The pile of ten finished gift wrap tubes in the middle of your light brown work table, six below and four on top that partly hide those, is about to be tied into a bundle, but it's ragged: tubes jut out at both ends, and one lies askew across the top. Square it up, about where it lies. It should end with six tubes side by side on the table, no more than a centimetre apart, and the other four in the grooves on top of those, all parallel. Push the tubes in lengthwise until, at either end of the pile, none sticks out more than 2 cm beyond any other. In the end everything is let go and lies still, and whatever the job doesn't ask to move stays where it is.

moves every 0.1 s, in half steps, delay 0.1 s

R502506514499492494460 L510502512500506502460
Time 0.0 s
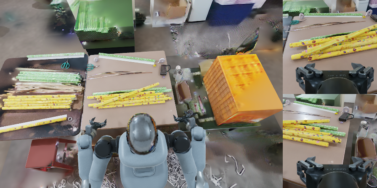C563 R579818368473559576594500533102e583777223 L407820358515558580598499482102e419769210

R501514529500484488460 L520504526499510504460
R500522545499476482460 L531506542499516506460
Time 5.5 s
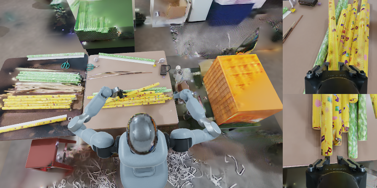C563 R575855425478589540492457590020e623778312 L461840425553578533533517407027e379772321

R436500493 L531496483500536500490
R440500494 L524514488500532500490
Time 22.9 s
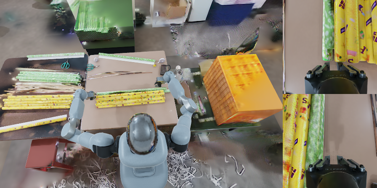C563 R535855459464590524492471595019e589774357 L377855430516589543508542410020e372770309

R572498508505500495500
R574500509505500495500
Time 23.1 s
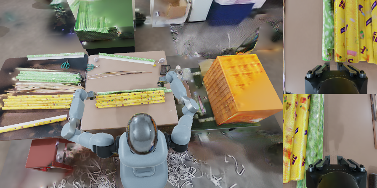C563 R542854460466590526492470595019e592773356 L377855430516589543508542410020e372770309

R572498506505502495500
R572498504505504495500
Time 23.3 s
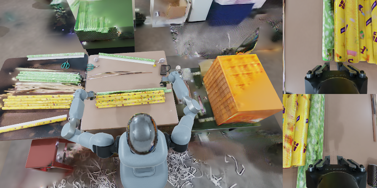C563 R549854461468591527491468594019e595773354 L377855430516589543508542410020e372770309

R571500500505502495500
R568500495507502495500
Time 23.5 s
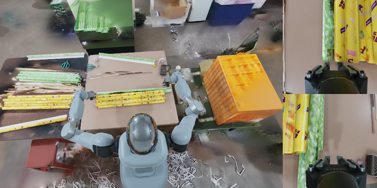C563 R557854461470591529492467594019e598772353 L377855430516589543508542410020e372770309

R571500490509502495500e539510462
R569500486509502495500e540512458
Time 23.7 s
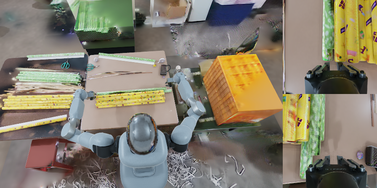C563 R564854461472591532492465593019e602772350 L377855430516589543508542410020e372770309

R566500485509502495500
R566498485511502494500
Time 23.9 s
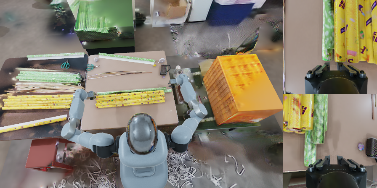C563 R572855459474590535492462592019e606773345 L377855430516589543508542410020e372770309

R552500466507500495500
R537502448504500499500
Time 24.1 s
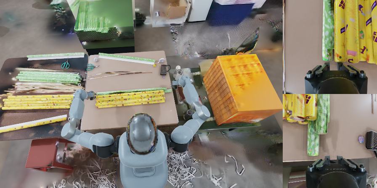C563 R578854457477589538492459591019e610773341 L377855430516589543508542410020e372770309

R501500449
R476502453
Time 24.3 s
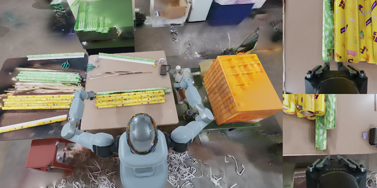C563 R582855452477589540493458590019e615773336 L377855430516589543508542410020e372770309

R448498475
R443498488
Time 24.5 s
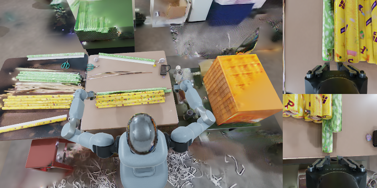C563 R579855448477589540493458590019e617773332 L377855430516589543508542410020e372770309

R440498496
R438502493
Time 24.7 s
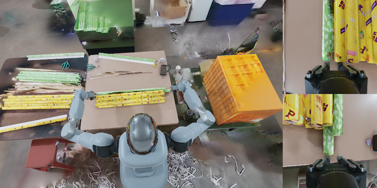C563 R574855447477589540493457590019e616774332 L377855430516589543508542410020e372770309

R442502494
R446502493e481520507
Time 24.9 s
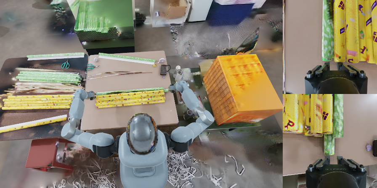C563 R568855447477589540493457590019e615775333 L377855430516589543508542410020e372770309

R459502493e483518503
R466500496
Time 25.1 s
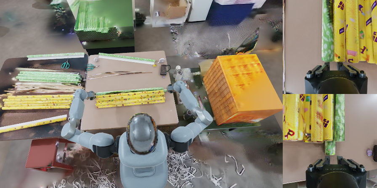C563 R564855446477589540492457590019e613777334 L377855430516589543508542410020e372770309

R474498498
R474498498
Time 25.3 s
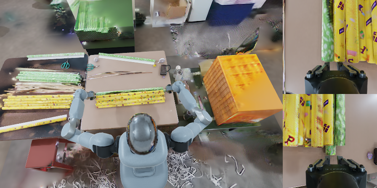C563 R561855446477589540493457590019e612778334 L377855430516589543508542410020e372770309

R478500496
R480502497
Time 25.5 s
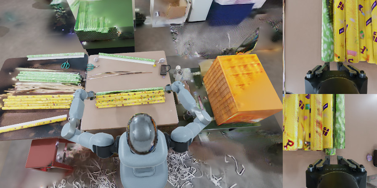C563 R559855446477589540493457590019e612778334 L377855430516589543508542410020e372770309

R484502497
R485500495
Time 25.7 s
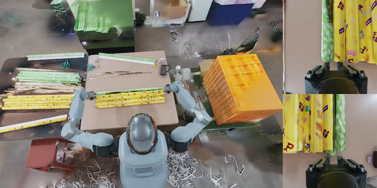C563 R558855446477589540493457590019e611778334 L377855430516589543508542410020e372770309

R486500498
R484500497
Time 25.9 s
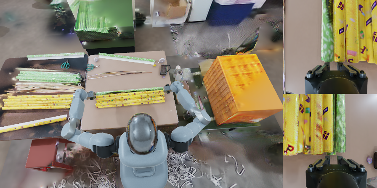C563 R557855446477589540493457590019e611779335 L377855430516589543508542410020e372770309

R486500498
R490500498
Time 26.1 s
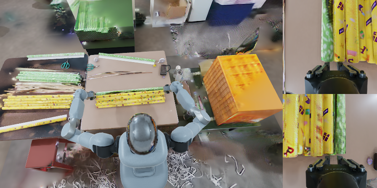C563 R556855446477589540493457590019e611779335 L377855430516589543508542410020e372770309

R494500499
R496500499
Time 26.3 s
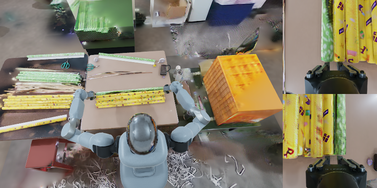C563 R556855446477589540492457590019e610779335 L377855430516589543508542410020e372770309

R496500499
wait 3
R511498508498500500500 L485498504498500500500
R524498516496500499500 L470496507496500499500
R523498545492500501500 L470498535491498503500
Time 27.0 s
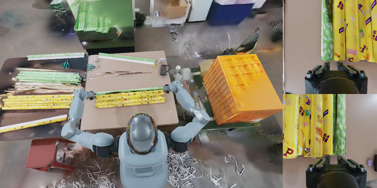C563 R556855446477589539492458590019e610779336 L375855430516589542508541409020e372770311

R511500563486500502500 L480502557485498504500
R497498575485500504500 L500500571486498502500
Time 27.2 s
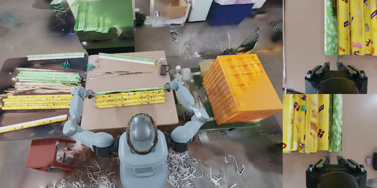C563 R557855451476591535491462592019e606777341 L373855434515591538507537408020e375770317

R495500574485502504500 L497502564485496504500
R476504545488504500500 L522506536487496502500
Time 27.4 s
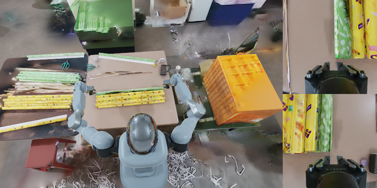C563 R556854458474592530490467594019e599775350 L374855442514593534507533406020e382769329

R460502518492504499500 L542504515490496500500
R465506502 L532506502494498501500
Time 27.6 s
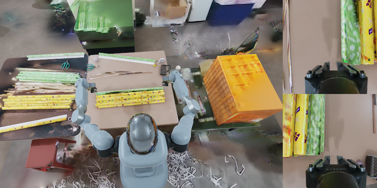C563 R552854462475593527491470595019e592773356 L377855445513595530508529405020e387768335

R472502497496500499500 L532500503498500500500
R477502494494502499500 L525500496496500499500
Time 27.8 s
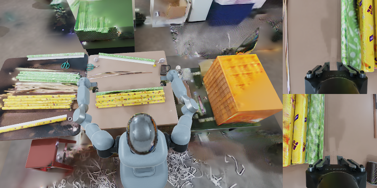C563 R548855462475593525491472595019e589773357 L380855445513595528509527404020e388768337

R474502496 L527500499
R488502498 L518498501
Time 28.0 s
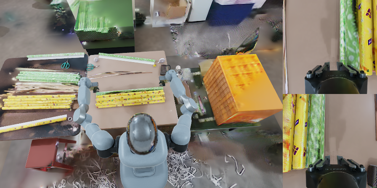C563 R545855461475594524491473596019e588773358 L383856445513595527509526404020e388769337

R497502491 L513500494
R500502486 L508502487
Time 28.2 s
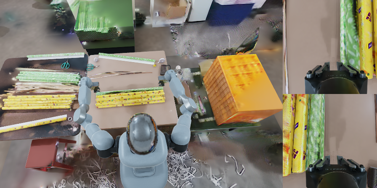C563 R544855461475594524492474596019e587773358 L384856445513595527509526404020e388769336

R503502484 L506500487
R504502490 L505496493
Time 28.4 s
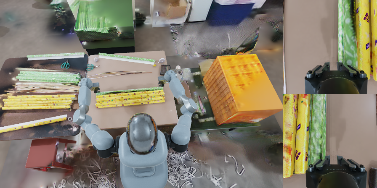C563 R543855459475594524491474596019e588774357 L385856443513595527509526404020e387770335

R503500492 L505498495
R506500491 L503500496
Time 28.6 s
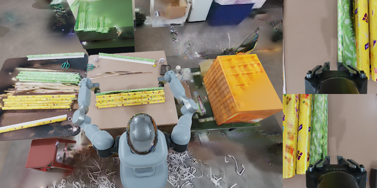C563 R543855459475594524491474596019e589774356 L385856443513595527509526404020e386770334

R506502489 L503500494
R506502489 L501500494
